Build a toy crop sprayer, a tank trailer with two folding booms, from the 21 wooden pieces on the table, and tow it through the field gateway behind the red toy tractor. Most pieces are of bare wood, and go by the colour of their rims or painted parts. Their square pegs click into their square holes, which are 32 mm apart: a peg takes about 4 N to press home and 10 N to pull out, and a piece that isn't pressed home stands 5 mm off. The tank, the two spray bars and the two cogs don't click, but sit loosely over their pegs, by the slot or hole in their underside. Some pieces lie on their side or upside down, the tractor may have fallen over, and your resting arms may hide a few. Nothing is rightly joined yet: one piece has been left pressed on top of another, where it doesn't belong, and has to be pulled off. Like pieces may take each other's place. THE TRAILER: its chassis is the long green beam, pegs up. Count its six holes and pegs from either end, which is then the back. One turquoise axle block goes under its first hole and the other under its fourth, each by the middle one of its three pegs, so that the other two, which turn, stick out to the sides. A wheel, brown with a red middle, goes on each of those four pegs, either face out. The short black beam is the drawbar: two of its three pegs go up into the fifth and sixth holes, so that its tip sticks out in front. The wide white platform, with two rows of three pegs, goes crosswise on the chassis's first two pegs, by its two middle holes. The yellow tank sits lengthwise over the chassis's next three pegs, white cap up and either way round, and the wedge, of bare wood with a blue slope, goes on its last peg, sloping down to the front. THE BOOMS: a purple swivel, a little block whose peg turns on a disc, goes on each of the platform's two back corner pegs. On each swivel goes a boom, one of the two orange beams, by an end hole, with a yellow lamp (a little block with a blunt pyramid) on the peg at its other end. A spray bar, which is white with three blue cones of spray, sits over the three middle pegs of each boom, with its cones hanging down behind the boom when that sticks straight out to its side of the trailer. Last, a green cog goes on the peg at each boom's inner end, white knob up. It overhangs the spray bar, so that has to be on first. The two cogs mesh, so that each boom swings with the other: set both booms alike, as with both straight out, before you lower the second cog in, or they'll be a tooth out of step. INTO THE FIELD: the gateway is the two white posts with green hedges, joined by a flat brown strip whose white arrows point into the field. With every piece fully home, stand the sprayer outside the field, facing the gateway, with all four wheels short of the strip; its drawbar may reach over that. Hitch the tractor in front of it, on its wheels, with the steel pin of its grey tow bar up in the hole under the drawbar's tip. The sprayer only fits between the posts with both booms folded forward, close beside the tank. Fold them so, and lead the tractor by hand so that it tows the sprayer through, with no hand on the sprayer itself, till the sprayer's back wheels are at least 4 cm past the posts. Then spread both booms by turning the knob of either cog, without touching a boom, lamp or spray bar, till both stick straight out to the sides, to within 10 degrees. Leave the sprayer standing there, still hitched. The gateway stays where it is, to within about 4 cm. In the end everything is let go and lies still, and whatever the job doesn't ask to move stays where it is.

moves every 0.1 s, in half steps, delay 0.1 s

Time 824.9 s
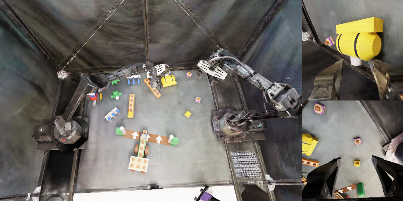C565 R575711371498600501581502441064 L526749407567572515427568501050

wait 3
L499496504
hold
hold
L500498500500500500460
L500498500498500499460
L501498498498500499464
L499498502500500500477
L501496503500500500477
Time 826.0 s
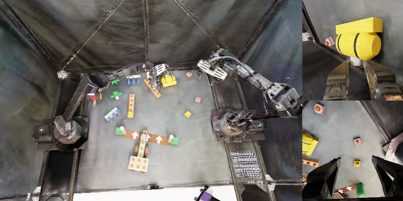C565 R575711371498600501581502441064 L526749407567572514427568501024

L502498501500500500477
L501496503
hold
L501496503
L501498503
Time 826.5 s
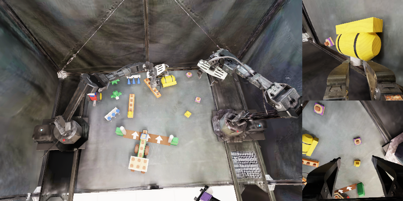C565 R575711371498600501581502441064 L526749407567573514426568501024

L501498504
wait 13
L500486500
L500470500
L500460473496498507490
L500448448494494513490
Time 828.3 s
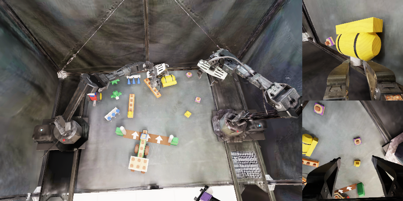C565 R575711371498600501581502441064 L525748407566574514426567498024

L498438409494484519490
L494442376495480528490
L484446367501474530490
L472448378506470527490
L460448403515464519490
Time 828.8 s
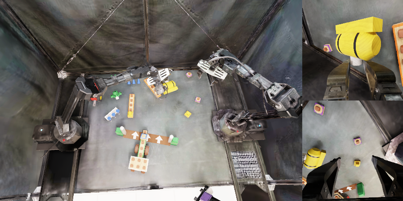C565 R575711371498600501581502441064 L524740387550585519418553477024

L452456415521462513490
L452474415526468504490
L452492409528476499490
L453510399526486490490
L455516391524496485490
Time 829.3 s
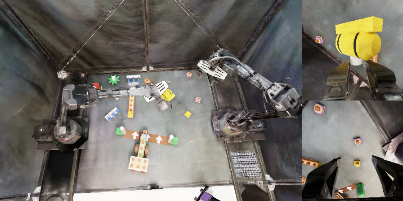C565 R575711371498600501581502441064 L515736367537583542427554458024

L459520388516506482490
L458520390512512483490
L463516412507514485490
L469514433505514491490
L480506464505510497490
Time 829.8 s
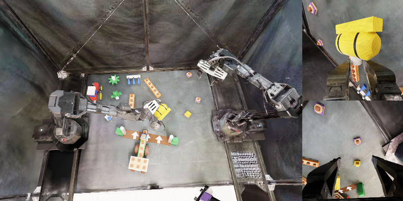C565 R575711371498600501581502441064 L507741345548574547436566461024

L487504483504506501490
L489502494504504501490
L493500496
L493502496503504503490
L493500496503504503490
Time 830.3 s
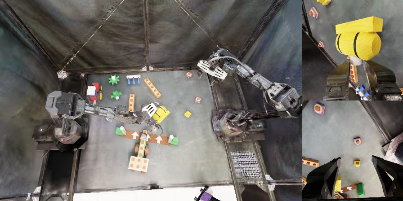C565 R575711371498600501581502441064 L506741342550573547436568463024

L493502496
L495502496
hold
hold
hold
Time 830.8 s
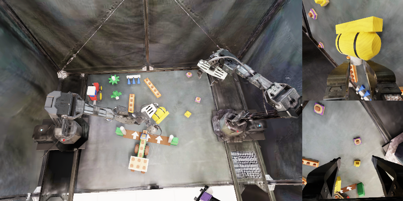C565 R575711371498600501581502441064 L505742342550573547435567465024

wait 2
L499510502
L499520502
L499534502
L499544502
L497548501
L496544501
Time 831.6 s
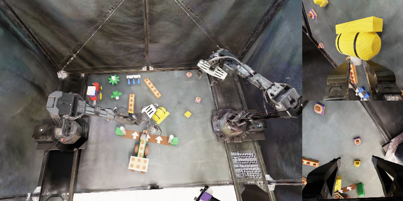C565 R575711371498600501581502441064 L506744342551572547436569465024

L495532503
L497526503
L497522503
L497520503
L495520503
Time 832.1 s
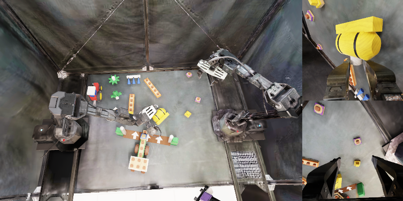C565 R575711371498600501581502441064 L506746342552572547435568466024

L495520503
L495516503
L497508503
L497504501
hold
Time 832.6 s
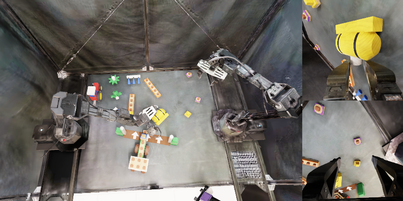C565 R575711371498600501581502441064 L505749341550573547435567465024

hold
L499502502500500500517
L499502502500500500517
L499502502502500501514
hold
hold
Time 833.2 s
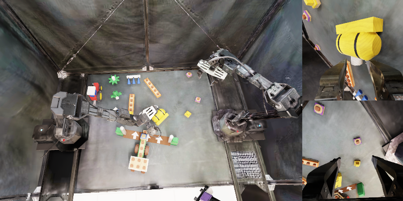C565 R575711371498600501581502441064 L505749341551573547435568465039

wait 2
L494488494
L486478485
L476458477495494496500
L476438469492488493500
L480446483478466484500
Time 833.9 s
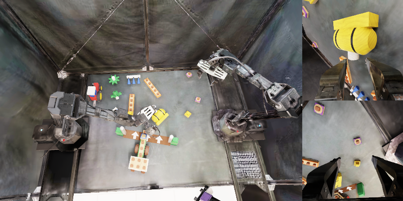C565 R575711371498600501581502441064 L502747341548574548436567462039

L489460496466448476500
L496472507459434472500
L503474509457430471500
L506474513455428471500
L507476511454428473500
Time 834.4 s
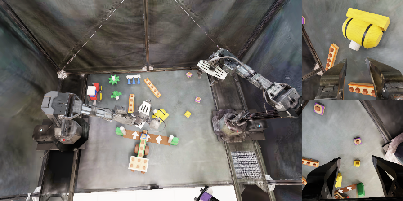C565 R575711371498600501581502441064 L498743339539580546471558424039

L507480511454428474500
L505484510455428477500
L505486512456428479500
L505486512454428479500
L507486511454428481500
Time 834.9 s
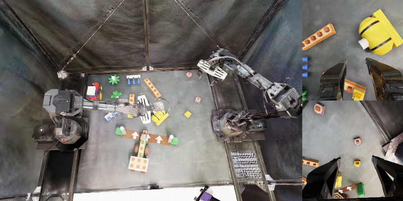C565 R575711371498600501581502441064 L497741341529589536529527408039

L510484508454428481500
L510486508452430485500
L508488507452430486500
L507488511451430488500
L507488511451430488500
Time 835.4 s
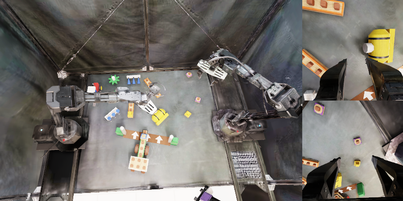C565 R575711371498600501581502441064 L497740343524596516576492436039

L509484511451430490500
L511482510451432490500
L510482509450434492500
L511480510447434493500
L510482509446434497500
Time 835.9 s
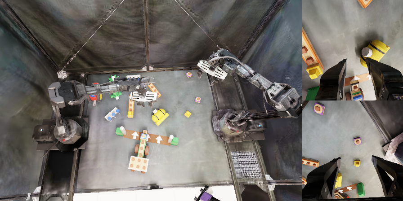C565 R575711371498600501581502441064 L497738345526596491596474493039

L510484509444434499500
L510484509443438500500
L510484509441438500500
L511480512443442500500
L512476514446446499500
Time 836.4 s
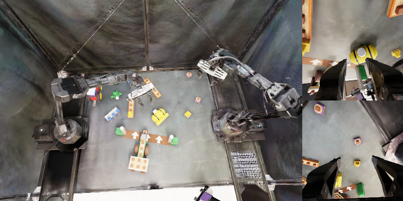C565 R575711371498600501581502441064 L497737348535587466585486551039

L513486511458460499500
L514496502471472499500
L515506492484488499500
L517512487492496498500
L512510489
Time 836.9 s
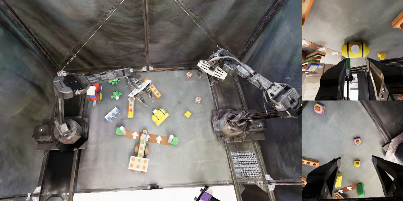C565 R575711371498600501581502441064 L499737350544578455569502572039

L509500490
L506496489
L506498489
L506498489
L506498487
L505498491
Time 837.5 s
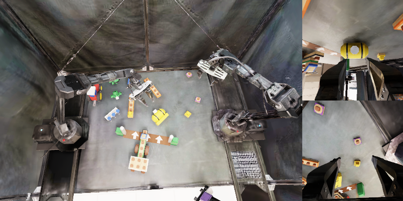C565 R575711371498600501581502441064 L500738350545577455569503573039

L502498494
hold
hold
hold
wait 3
L506508496500500500511
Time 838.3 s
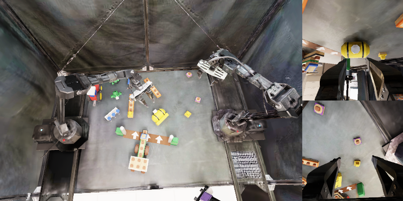C565 R575711371498600501581502441064 L500738349545577454569502572039

L512518489500500500511
L518532483500500500506
L524540476
L519534479
L513528485
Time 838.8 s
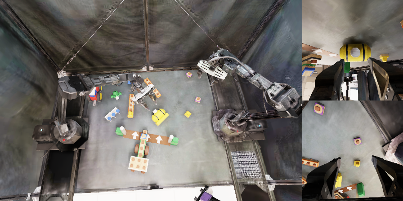C565 R575711371498600501581502441064 L504742345545577454569502572049

L511522491
L509520492
L509520492
L509520490
L508512496
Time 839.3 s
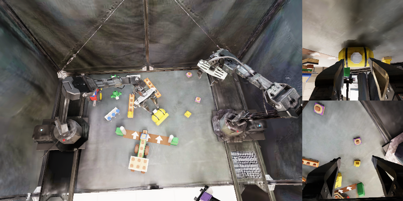C565 R575711371498600501581502441064 L506747343545577454569502572049

L504506499
hold
L501500504
L501502504
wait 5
L501498504
hold
hold
L501498503500500500460
L501498503500500500460
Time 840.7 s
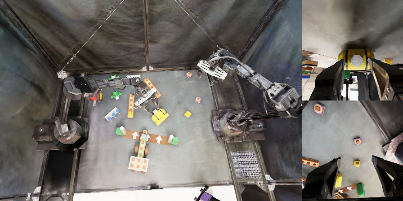C565 R575711371498600501581502441064 L507748342545577454569503572042

L499498502500500500464
L501498498500500500477
L500500500500500500477
L497500501498500499477
hold
hold
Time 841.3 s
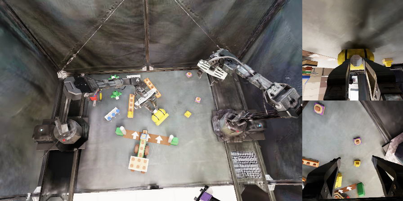C565 R575711371498600501581502441064 L507748342545577454570502572024

hold
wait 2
L499486502
L499470502
L501438498503500499490
L506406500505502497490
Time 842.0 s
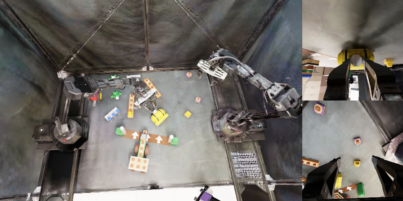C565 R575711371498600501581502441064 L506747342543577453570505571024

L507382466521524488490
L504380436533548481490
L501398406543566478490
L498414394545572477490
L493424399546574475490
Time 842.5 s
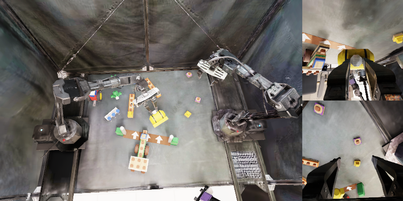C565 R575711371498600501581502441064 L506729332537582456586488549024

L488426406547574473490
L487424412547572473490
L484424413547572473490
L482428419547572471490
L479432422548572469490
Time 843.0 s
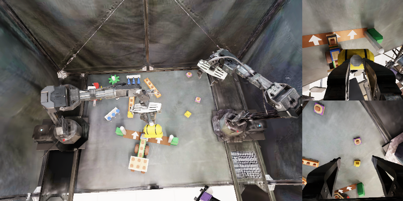C565 R575711371498600501581502441064 L502717311528590466593466489024

L478450426548572469490
L475468429547572471490
L472486430547570471490
L474494433547570471490
L473496434546572469490
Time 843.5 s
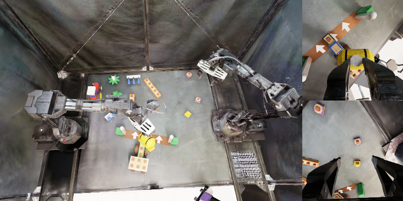C565 R575711371498600501581502441064 L496710295532593482563465431024

L474496437546572469490
L473494434544572468490
L475492435544572468490
L475494439541568469490
L476494444536566472490
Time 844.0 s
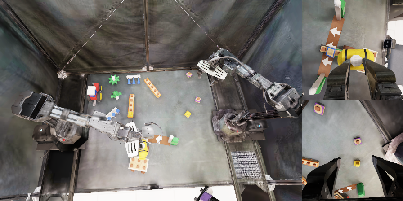C565 R575711371498600501581502441064 L489711281544589492511485402024

L483508463523542480490
L489528482513520487490
L494522494504508493490
L499508497502504494490
L502496494
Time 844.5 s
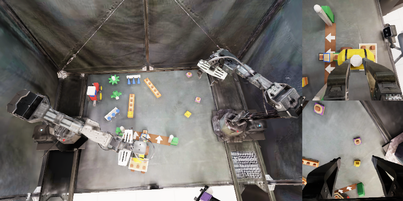C565 R575711371498600501581502441064 L485715275550586492488498401024

L502494494
L504492495
L502494494
L501494496
L499496496
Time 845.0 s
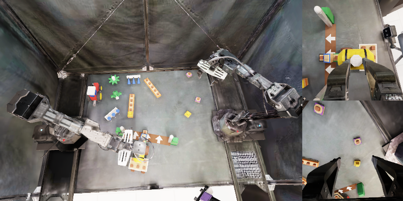C565 R575711371498600501581502441064 L486715275552585492487499401024

hold
hold
hold
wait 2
L502502513
L505500525
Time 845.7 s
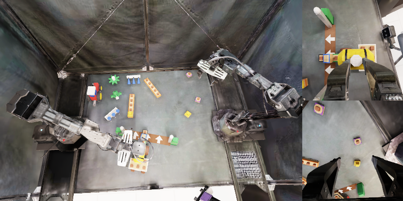C565 R575711371498600501581502441064 L486715275552585492486499401024

L509500539
L512500548
L510506547
L509510543
L506518527497498501490
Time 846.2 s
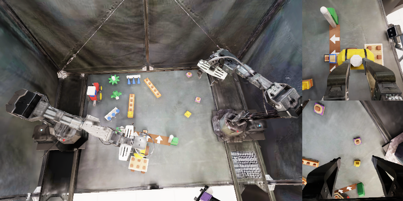C565 R575711371498600501581502441064 L487716281552585492486499401024

L503524516
L501528509
L502530507
L501524509
L503520509
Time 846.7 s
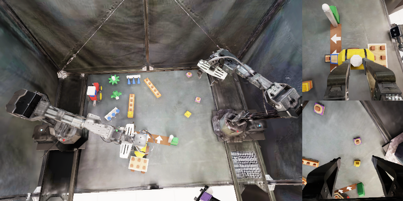C565 R575711371498600501581502441064 L487719283553584491486498401024

L503514509
L503512509
L503514509
L501514509
L502510507
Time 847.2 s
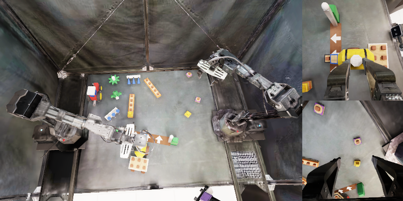C565 R575711371498600501581502441064 L487720283552585491486498401024

L501504504
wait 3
L498502499
L498502499
L497502501
L497504501
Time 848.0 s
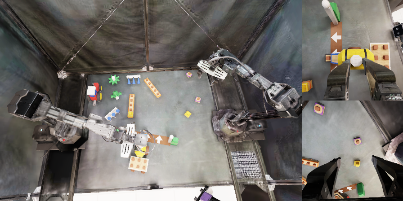C565 R575711371498600501581502441064 L487721284552585491487498401024

L497504501
hold
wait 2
L500502500
hold
hold
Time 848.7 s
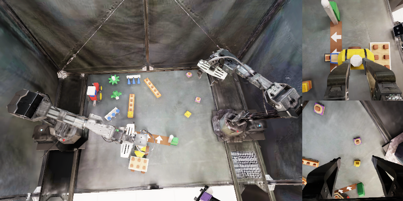C565 R575711371498600501581502441064 L487722284552585491486498401024

L500502500
hold
L500504500
L503504499
L504506501
L502504501
L500506500
hold
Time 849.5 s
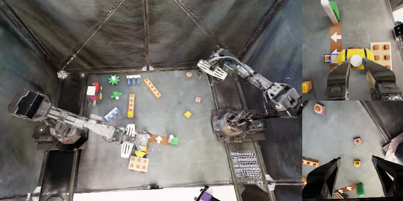C565 R575711371498600501581502441064 L487723284552585491486498401024

hold
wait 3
L500504500
L500506500
L499508502
L500508500
